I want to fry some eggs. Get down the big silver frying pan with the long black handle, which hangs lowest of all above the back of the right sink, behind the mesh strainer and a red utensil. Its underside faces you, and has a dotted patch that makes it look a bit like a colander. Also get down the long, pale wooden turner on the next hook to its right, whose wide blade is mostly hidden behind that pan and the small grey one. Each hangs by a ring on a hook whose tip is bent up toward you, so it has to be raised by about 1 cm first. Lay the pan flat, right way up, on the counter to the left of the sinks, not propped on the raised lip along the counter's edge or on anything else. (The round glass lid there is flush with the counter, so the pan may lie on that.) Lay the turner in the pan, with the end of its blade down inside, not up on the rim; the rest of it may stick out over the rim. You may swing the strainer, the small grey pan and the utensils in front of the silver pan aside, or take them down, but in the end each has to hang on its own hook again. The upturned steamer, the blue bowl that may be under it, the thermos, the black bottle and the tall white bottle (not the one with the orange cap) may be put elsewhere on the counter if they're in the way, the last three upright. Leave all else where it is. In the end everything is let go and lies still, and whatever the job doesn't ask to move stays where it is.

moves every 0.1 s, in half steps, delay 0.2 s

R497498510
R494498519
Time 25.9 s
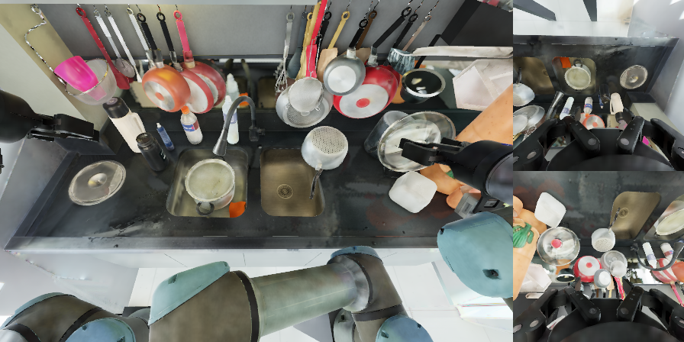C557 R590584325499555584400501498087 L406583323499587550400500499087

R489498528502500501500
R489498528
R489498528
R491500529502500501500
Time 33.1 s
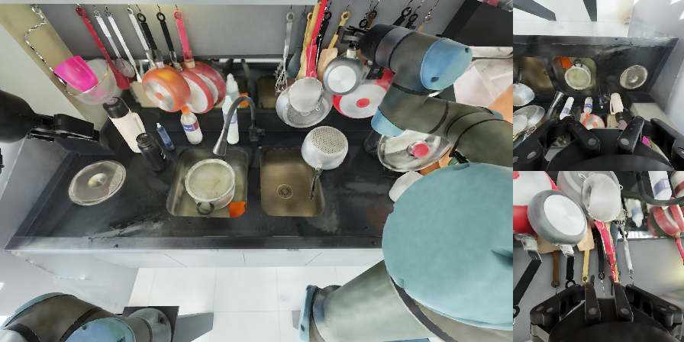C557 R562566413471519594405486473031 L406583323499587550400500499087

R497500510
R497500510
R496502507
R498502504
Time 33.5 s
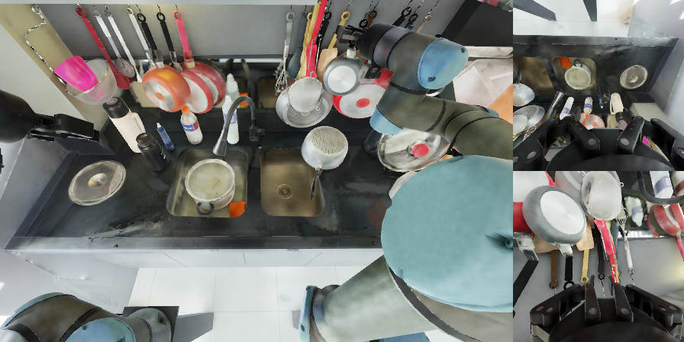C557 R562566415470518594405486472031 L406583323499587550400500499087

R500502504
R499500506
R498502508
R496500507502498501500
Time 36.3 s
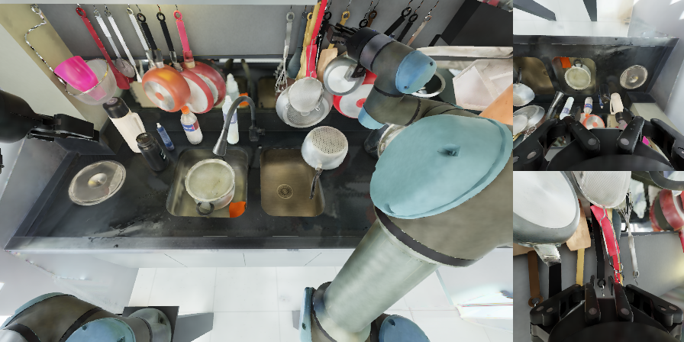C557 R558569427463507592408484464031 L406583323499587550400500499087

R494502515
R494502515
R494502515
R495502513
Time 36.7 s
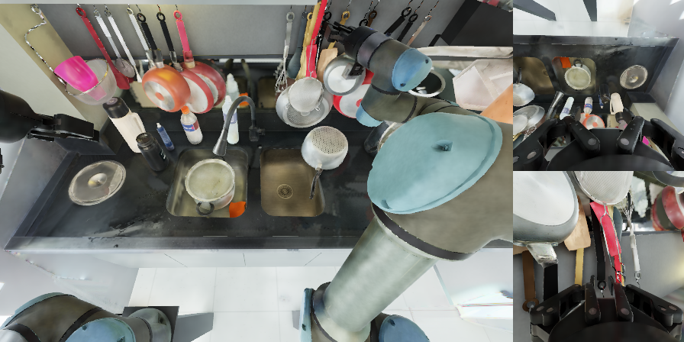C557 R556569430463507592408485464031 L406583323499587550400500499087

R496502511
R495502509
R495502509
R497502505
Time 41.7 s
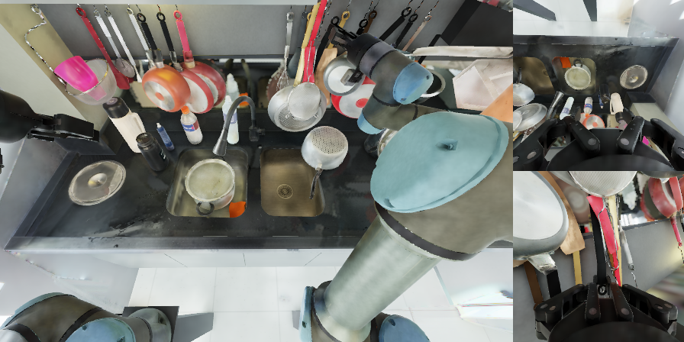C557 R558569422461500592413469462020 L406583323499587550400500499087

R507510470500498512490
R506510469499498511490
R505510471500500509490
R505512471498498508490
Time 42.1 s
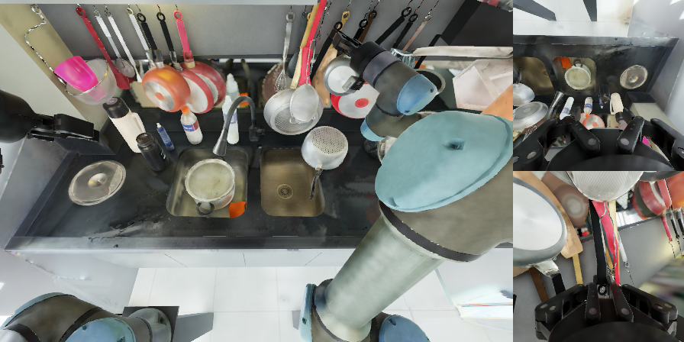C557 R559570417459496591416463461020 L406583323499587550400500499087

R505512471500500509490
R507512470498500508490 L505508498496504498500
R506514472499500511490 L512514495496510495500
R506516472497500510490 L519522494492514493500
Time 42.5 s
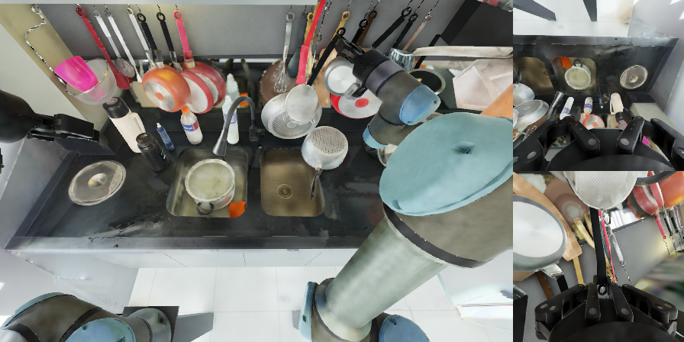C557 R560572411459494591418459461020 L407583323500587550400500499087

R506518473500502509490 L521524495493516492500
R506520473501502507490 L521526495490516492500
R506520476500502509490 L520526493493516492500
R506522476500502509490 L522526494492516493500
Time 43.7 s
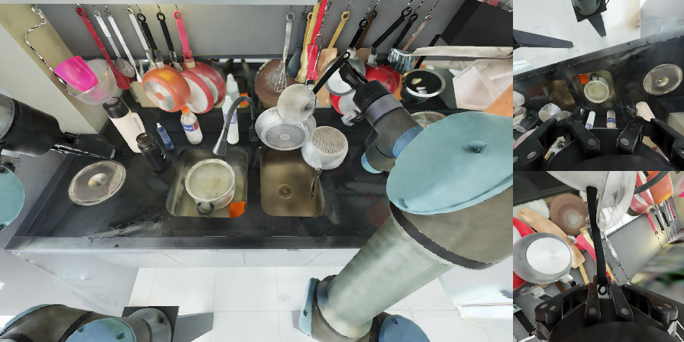C557 R563581397464487593423448463020 L418596320526591533405517528087

R506524476500502504490 L524522497492516493500
R502526476500504504490 L524522497493516492500
R503522474 L527522497491516491500
R502522476501504503490 L526520498491518491500
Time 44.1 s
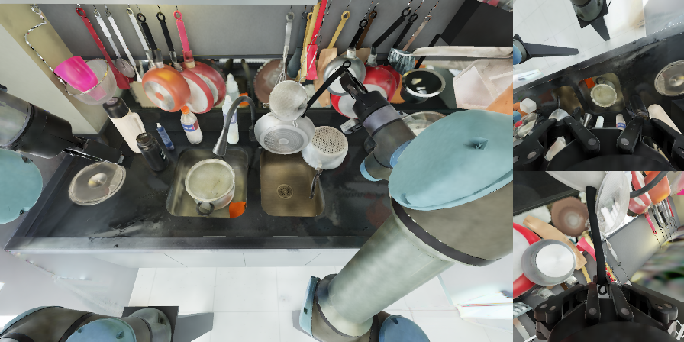C557 R564585392466486593424446464020 L423600319533591525410523536087

R505522475 L527518501490516492500
R501520473502504501490 L526516503490516492460
R501520473 L529516502490516492460
R497516473 L530514503491518491460
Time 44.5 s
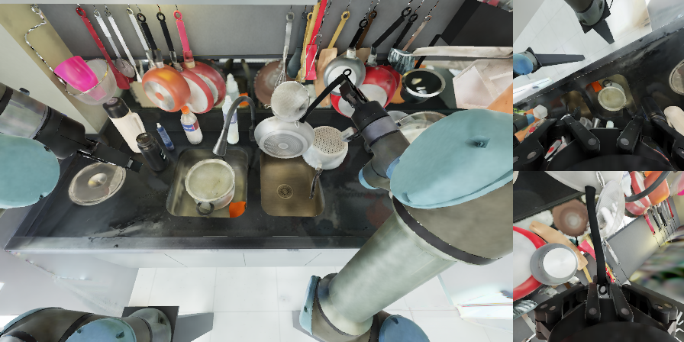C557 R564588388468485593424446465020 L427603319540590516415530543086

R497514473 L529512505493516492476
R493508471501500498490 L531510506493516492493
R491506470 L529510505492516493500
R489502471500498496490 L531508506492516493500
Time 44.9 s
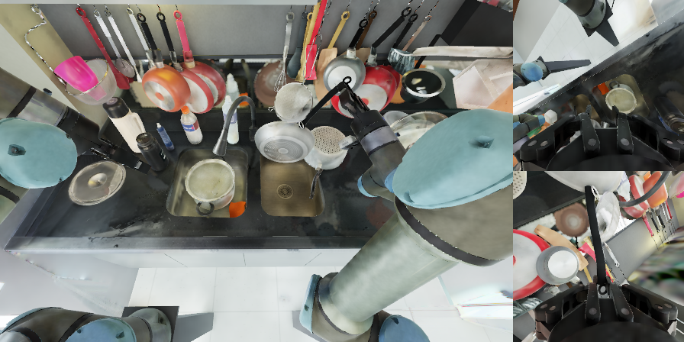C557 R563590382469484594423446465020 L433606319546589507422537550045

R486500472 L530508507493516492500
R484496475498496495490 L532506508493516492500
R483496477497494496490 L532506508491516491500
R483492477498494495490 L532506508492514493500
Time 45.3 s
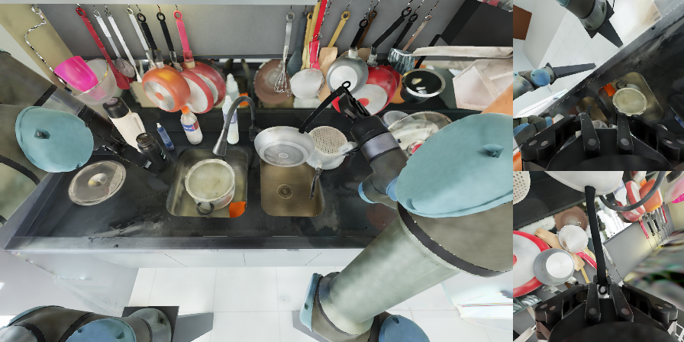C557 R561590377467484593422448464020 L438607321551586498429543556045

R483492477498494495490 L531506510492514493500
R481490476498494495490 L531504510494514494500
R482492479498494495490 L531502510493514492500
R480492478497494496490 L531502510493514492500
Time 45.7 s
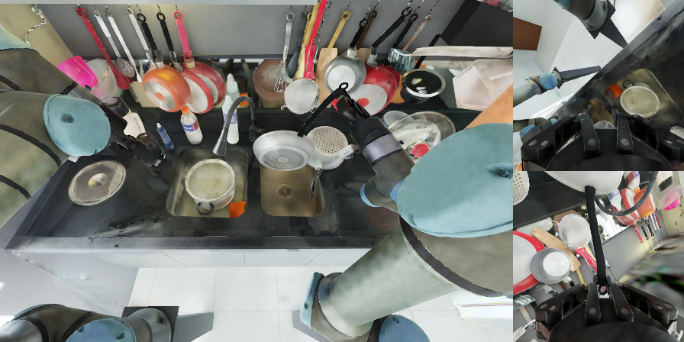C557 R558588373463486592422451461020 L444608322554584489437549560045

R482492479498494495490 L530502512492514493500
R480490478497494494490 L530504512492514493500
R481490480498494495490 L531504510492514493500
R479490479497492496490 L531504510493514492500
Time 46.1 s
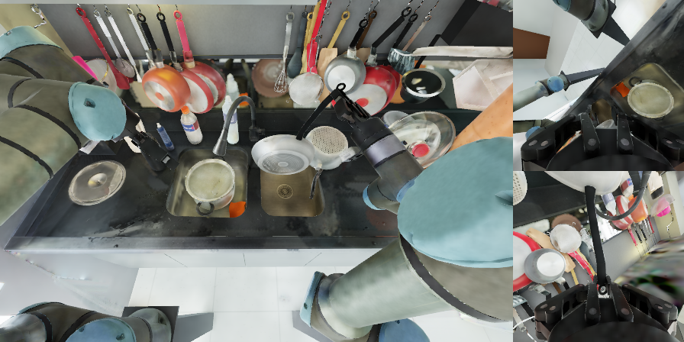C557 R554586368459488590422454458020 L449609324556581480444554563045

R478492481497492496490 L531502510494514494500
R477492480497492496490 L531502510494514494500
R476492482497492496490 L531502510492514493500
R476492482499492497490 L531504510493514492500
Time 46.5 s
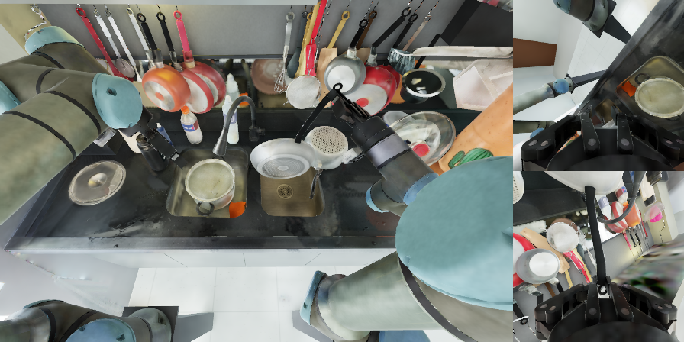C557 R550583365454490588422456455020 L455609326557577472452559565045

R477490483499492497490 L530504512493514492500
R476492485499492497490 L531504510495514493500
R474492486497492496490 L531504510492514493500
R473492487497492496490 L531504510492514493500
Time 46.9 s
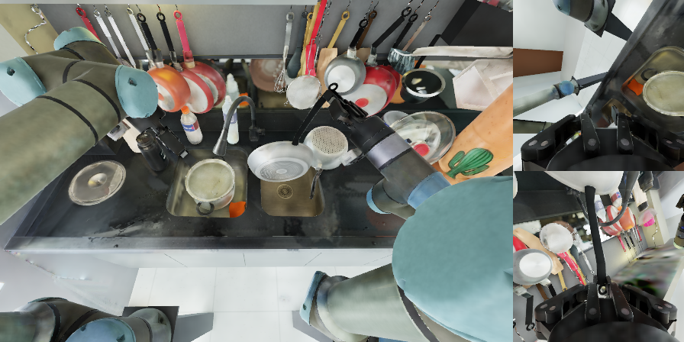C557 R546581361450491586424458451020 L460610328558573463461564566045

R471490486498492499490 L532502513492514493500
R473492487498490499490 L531502510495514493500
R473490487498490499490 L531504510492514493500
R473490487499490497490 L531504510492514493500
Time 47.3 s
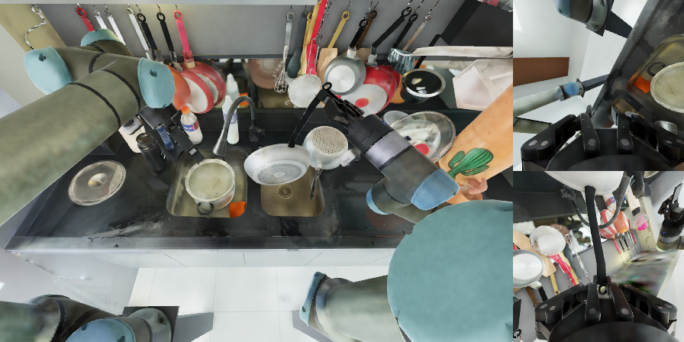C557 R541579359445493583426459447020 L466610330557569455470568566045

R473488487499492497490 L532504513492514493500
R472490489499492497490 L531502510493514492500
R472490489499490497490 L531504510493514492500
R472490489500490500490 L531504510492514493500
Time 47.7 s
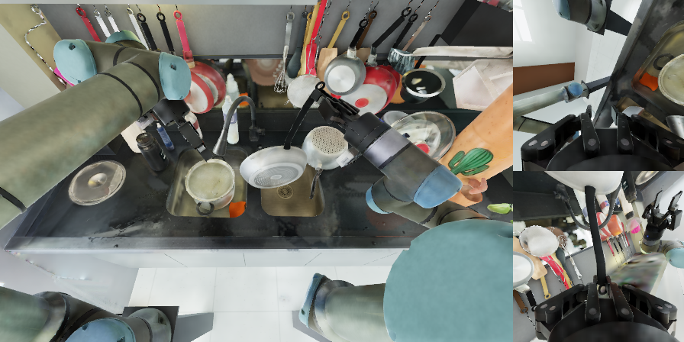C557 R536577356440494580428460443020 L471611332556564447479573565045

R475490488498490499490 L530504512494514494500
R473490487498492499490 L530502512494514494500
R475490488499492497490 L528504511495512493500
R476490489501492498490 L527504508494512494500
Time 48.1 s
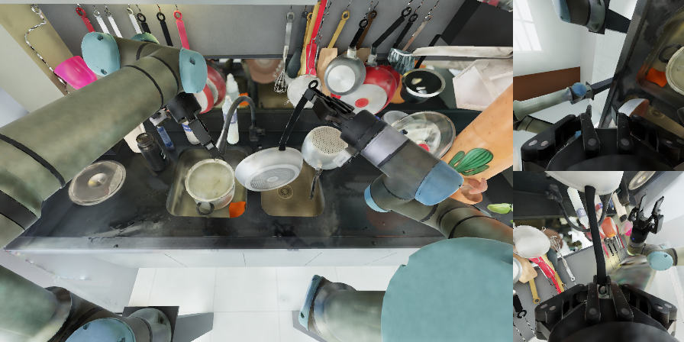C557 R531575354436495576431460439020 L476611334553559439488576564045

R478492490499492497490 L525504509494510494500
R480494491498492499490 L523502508494510494500
R482494492498494499490 L519502506496508495500
R484494496 L518502505496508495500
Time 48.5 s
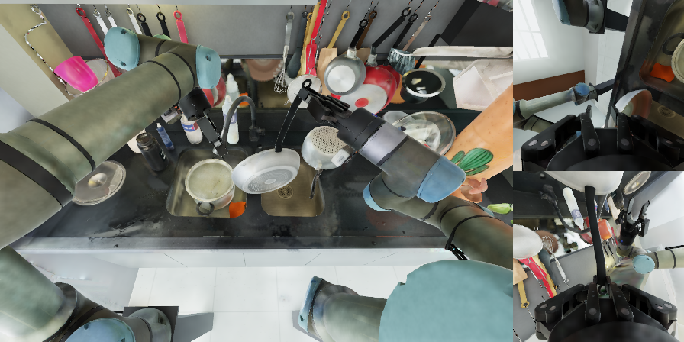C557 R527573352432496573433462436020 L481612335551555434495579561045

R486496497498496499490 L517502507497508496500
R489496496500496500490 L515504506496508495500
R489496496500494500490 L513502505496506498500
R489496496 L511502504496506498500
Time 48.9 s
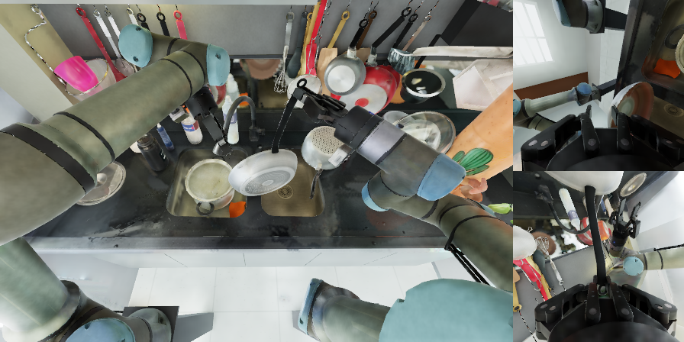C557 R524572350430497571435462434020 L484612336549552430500580560045

R490498497498496499490 L511502504
R492498498 L510504503497504496500
R492500498 L510502503496504498500
R492500498500498500490 L510502503
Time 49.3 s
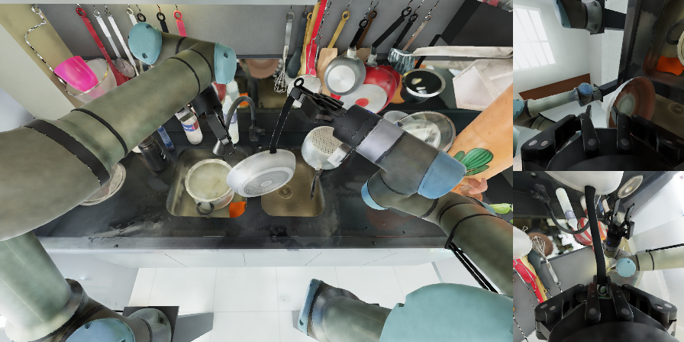C557 R522571349428497570436462433020 L486612337548550428503581558045

R494500499 L508502502498504499500
R494500499498496499490 L506502501
R496500500 L505502503
R496498500 L505502503498502499500
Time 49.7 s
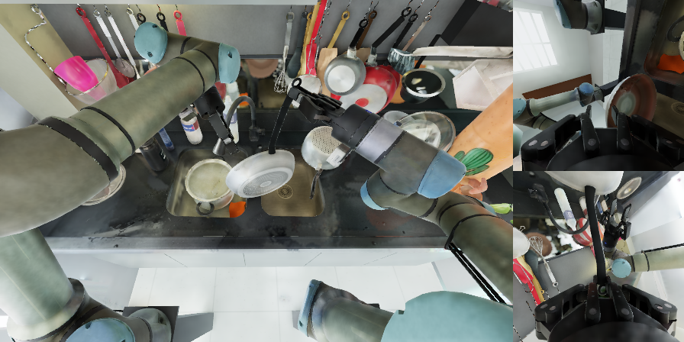C557 R521571349427497569437462432020 L487613337547549426505582557045

R496498500 L505502503
R496498500 L506500501498504499500
R496500500500498500490 L506500501
R496500500 L506502501
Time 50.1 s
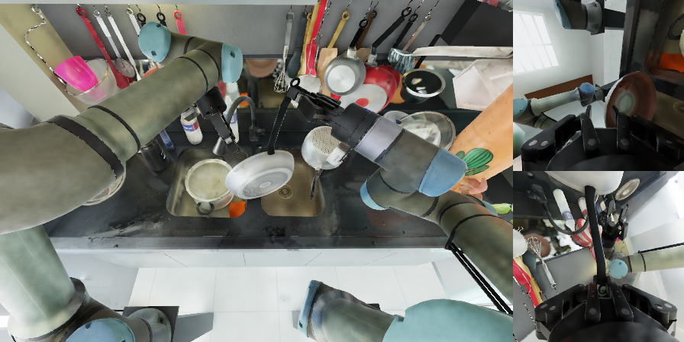C557 R520570348427498568438462432020 L488613337546548425506582556045

R496500500 L505502503499502497500
R496500500 L505502503
R496500500498498499490 L505502503499504497500
R496500500 L506502501
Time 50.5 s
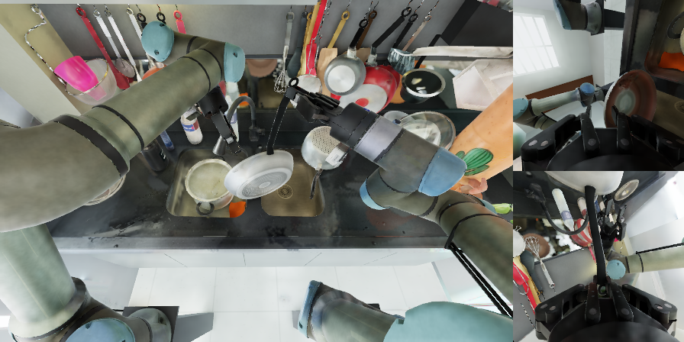C557 R519570348426497567438463431020 L489613338545547424508582556045

L504502500
hold
hold
hold
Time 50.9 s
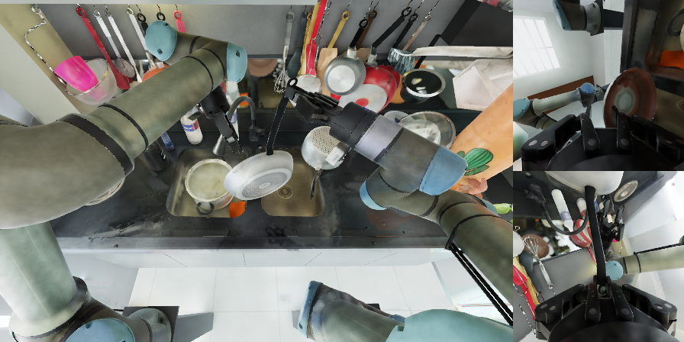C557 R519570348426498567438463430020 L489613338545547424509582556045

L507506499500504500500
L514512496501506498500
L518516492505508496500
L516516491505508496500
L511510492504506497500
L507506492
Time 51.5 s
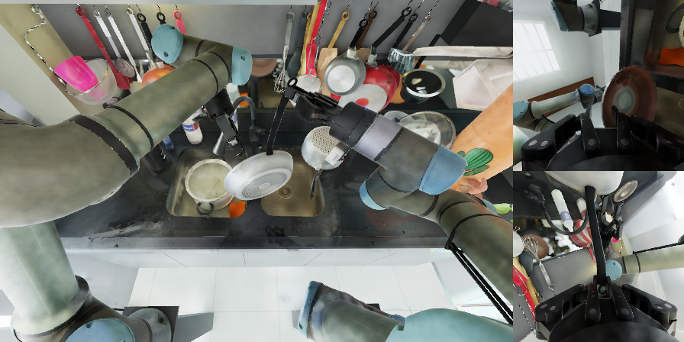C557 R519570348426498567439463431020 L492615337542548423513581557045

L508510490501502498500
L509508489
L509506489
L509504489
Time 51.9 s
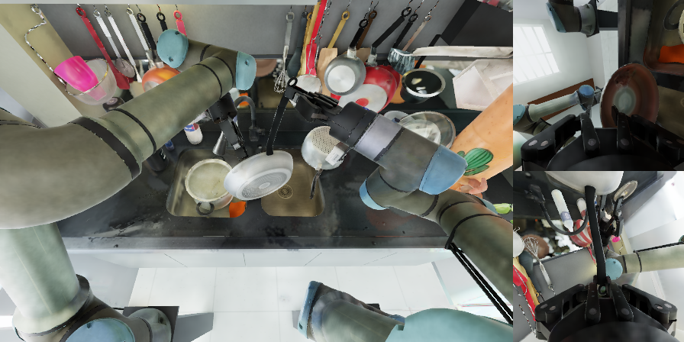C557 R519570348426498567439463431020 L493617335541548422514581557045

L507504488
L506504489501502498500
L505504491
L505502491
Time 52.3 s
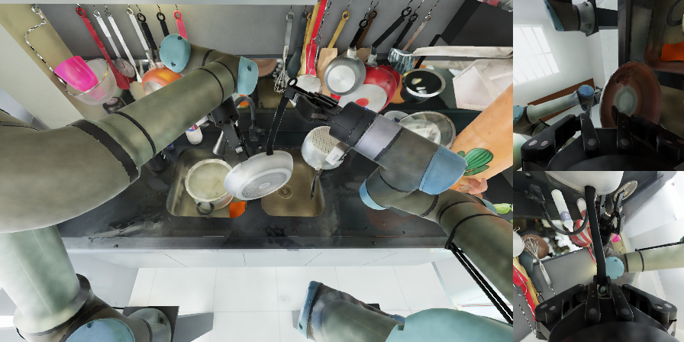C557 R519570348426498567439463431020 L495618333541548422515581557045

L504502493
L504500493
L503502495
L504500493
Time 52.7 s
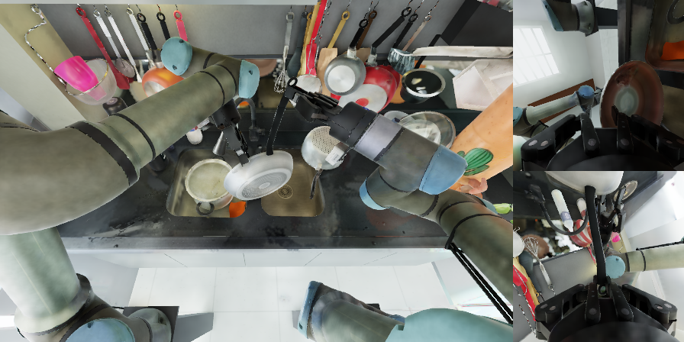C557 R519570348426498567439463431020 L495619332541548422516580557045

L503500495
L502500496
L502500496
L502500496
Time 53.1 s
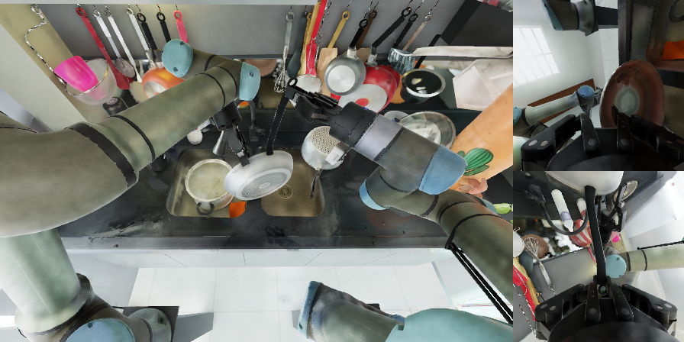C557 R519570348426498567439463431020 L496620331541548422516580557045

L503500495
L501500494
L501500494
L503500495
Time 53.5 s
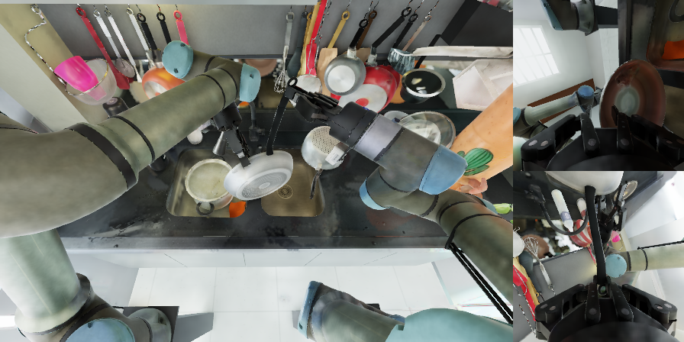C557 R519570348426498567439463431020 L496620331541548422516580557045

L503500495
L503500495
L503500495
hold
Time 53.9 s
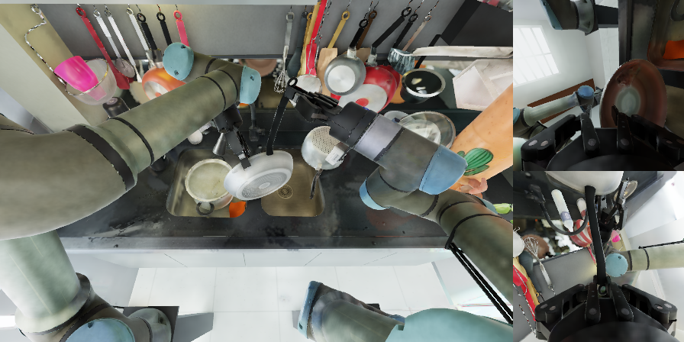C557 R519570348426498567439463431020 L497621330541548422516580557045

hold
L498498499500500500460
L498498499500500500460
L498498499500500500460
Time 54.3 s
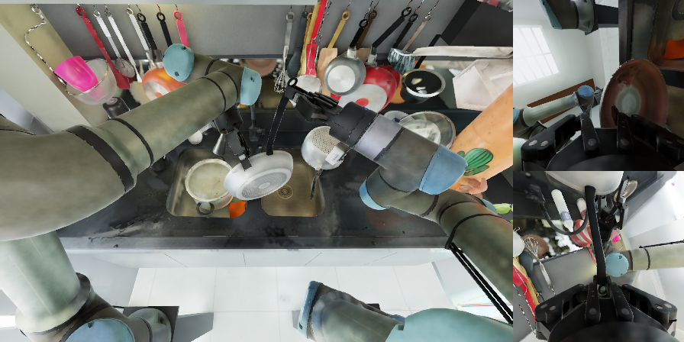C557 R519570348426498567439463431020 L497621330541548422516580557044

L500500500500500500473
L500500500500500500490
hold
hold
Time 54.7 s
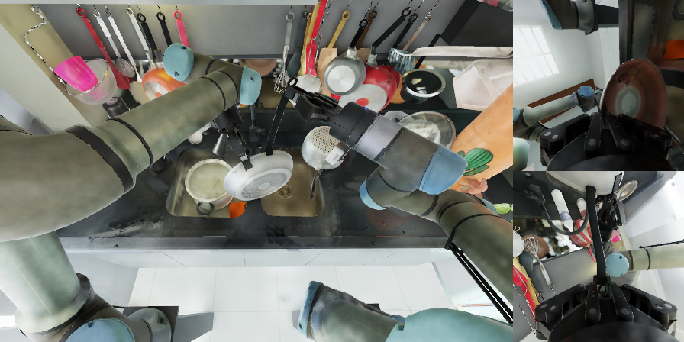C557 R519570348426498567439463431020 L497620329541548422516580557004

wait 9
R500500500500500500525
R500500500500500500525
R500500500500500500525
R500500500500500500516
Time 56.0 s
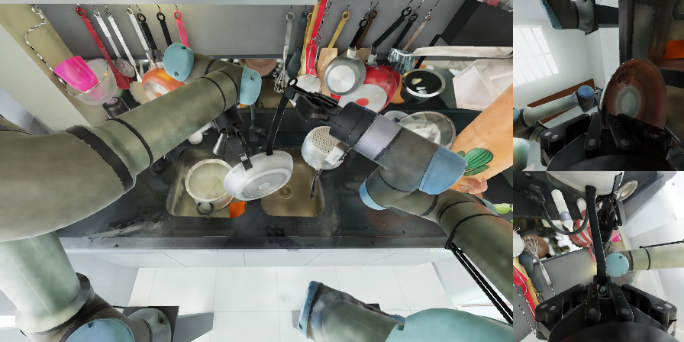C557 R519570348426498567439463431028 L497620329541548422516580557004

hold
hold
hold
hold
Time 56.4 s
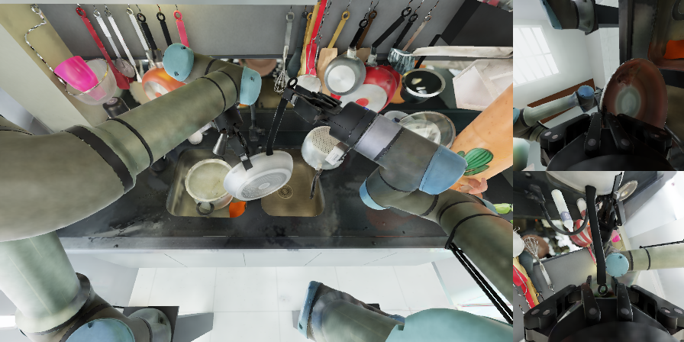C557 R519570348426498567439463431044 L497620329541548422516580557004

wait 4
R508500493500502500500
R517500486500506500500
R523500479500508500500
R523502479500510500500
R526502482500510500500 L493502492501498503496
R527502485500510500500 L489502483
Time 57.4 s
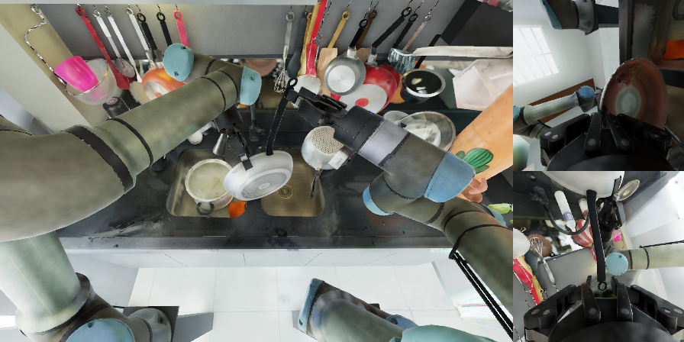C557 R522570345429498570436463433044 L497620329541548422516580557004

R529500498500512500500 L482502474504498505496
R528502506501514498500 L482500474505498503496
R528502515500514496500 L482502474504496505496
R527502517500514496500 L484502475503496504496
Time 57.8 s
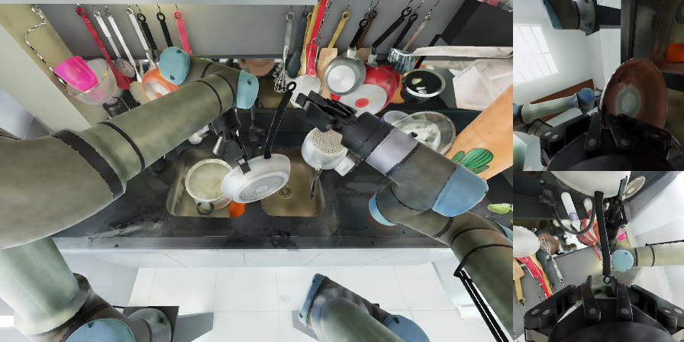C557 R527570344434498575431463438044 L494621326541550423513580559004

R526500519500514496500 L481502476503496506496
R528502520501514498500 L479504477505496507496
R526502519500514496500 L477506480507494508496
R525502521500514496500 L477510483509492509496
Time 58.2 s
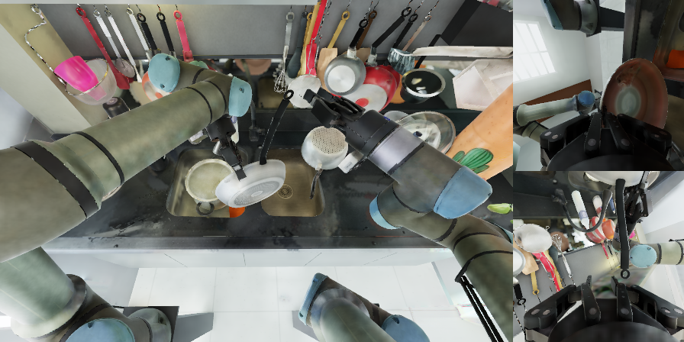C557 R532570347441500581424466444044 L491622321541553425508579561004

R525502521500514496500 L475512487509490512496
R525502521501512498500 L475514488510490515496
R528500520502514496500 L473514492510490515496
R525500521500514496500 L473514492511490513496
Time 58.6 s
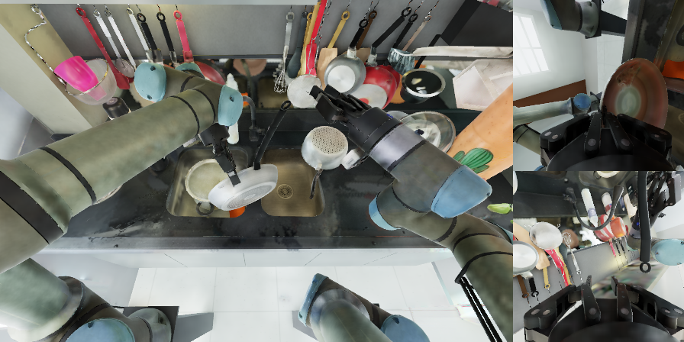C557 R537570351448501585419467451044 L487625319541560431499576565004

R525500521500514496500 L474514490511490513496
R524500522500512496500 L474516490512490516496
R524502522502512496500 L475516491512490516496
R523502524502512496500 L475514491510488515496
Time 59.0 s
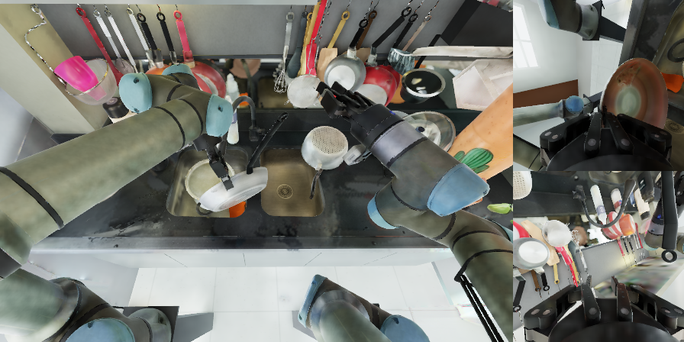C557 R541571355456502590414469458044 L482628317539568438488571570004

R520504525501512498500 L475514491511488513496
R520504525499510497500 L475514491511490513496
R520504527499510497478 L474516490511490513496
R520504527502510496478 L475514491510490515496
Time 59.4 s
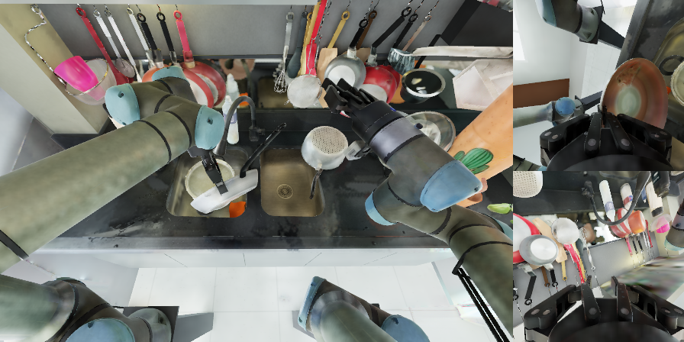C557 R545571359462502593411471465044 L477631315536575445477564573004

R517506528502510496479 L474516490510490515496
R518506526502510496495 L475514491510490515496
R517506528499510497500 L474516490510490515496
R515506527501510498500 L475514491510490515496
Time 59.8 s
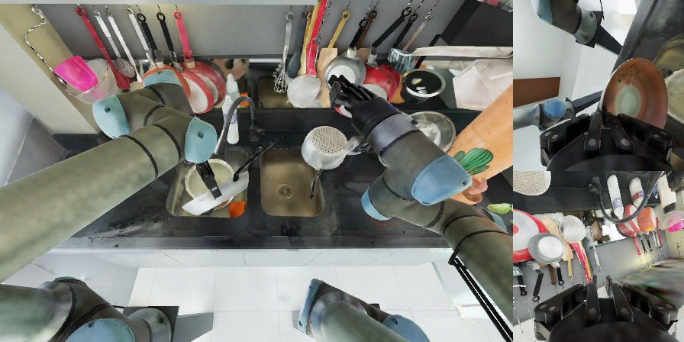C557 R549572364468502595408473470022 L473634313532582452466557575004

R514506528501508498500 L475516491511490513496
R514506528501508498500 L475514491511490513496
R513508530499508497500 L473516492513490514496
R511508529501508498500 L474514493512490516496
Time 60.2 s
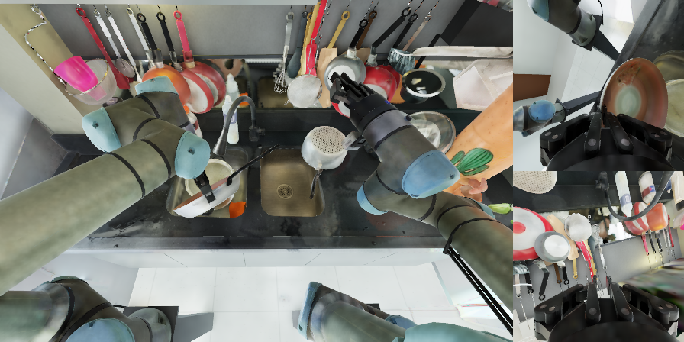C557 R552574369474502596407474475022 L468637312528587460457549576004

R511508529501508498500 L475516491510490515496
R511508529501508498500 L475514491510490515496
R511508529499508497500 L474516490510490515496
R511508529501506498500 L473514492513488514496
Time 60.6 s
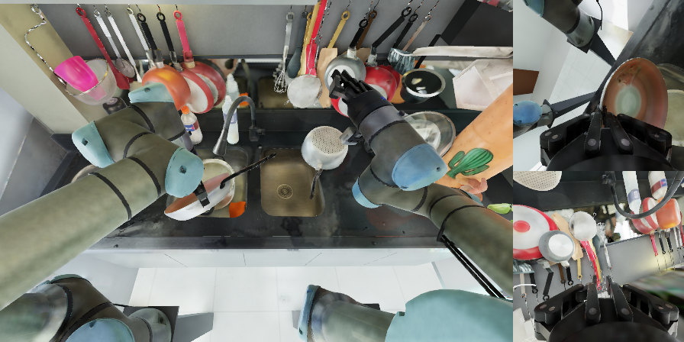C557 R554575375479502598405475480022 L463640310521592467447539576004

R511508529501506498500 L474516490511488513496
R511508529501506498500 L475514491511490513496
R511508529501508498500 L475514491510490515496
R511508529501508498500 L474514493510490515496
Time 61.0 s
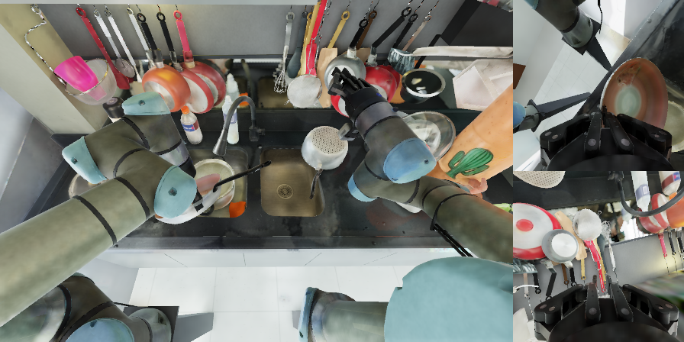C557 R556577380483502599404477484022 L458643308515596475439529574004

R511508529501508498500 L474516493510490515496
R511508529499508497500 L474516493511490513496
R511508529501508498500 L473514494511490513496
R511510529501506498500 L471514498511490513496
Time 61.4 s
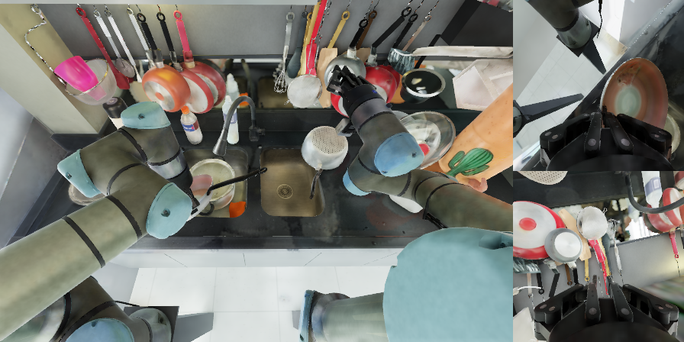C557 R558578385488502599403478489022 L453646307507598482432518571004

R511510529501506498500 L472516501509492512496
R511508529498506499500 L474516502509492512496
R511508529501508498500 L474516502509492512496
R511508529501508498500 L473514503509492512496
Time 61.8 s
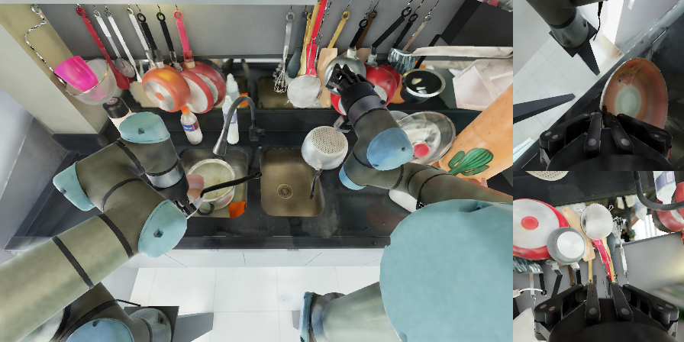C557 R560580390492502600403479493022 L448649306500599488427508568004

R511508529501508498500 L472516505508492511496
R511506529500506500500 L474514506508492511496
R510508531500506500500 L474516506508492511496
R509508530501506498500 L473516508509492509496
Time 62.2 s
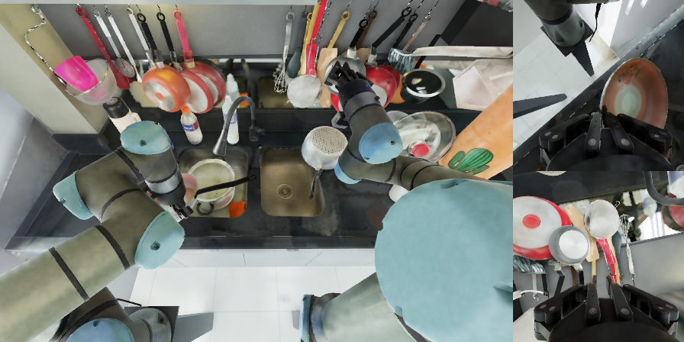C557 R562581396497502600402479497022 L443652307493600493423500564004

R508506532499506497500 L474516511509494509496
R508506532499506497500 L474514511509494509496
R505504532 L474514511507494508496
R503504531500504500500 L474514511507492508496
